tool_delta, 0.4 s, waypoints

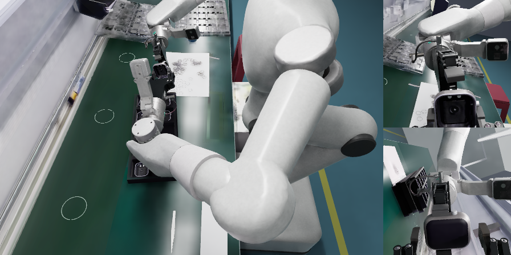R -93 548 714, 12 -5 -99, -26 -96 2, 64. L -93 556 683, 4 3 100, 97 -26 -3, 43. Camera 818, 0 77 64, 100 0 0

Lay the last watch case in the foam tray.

R491459408554486498501 L440484488510447504485
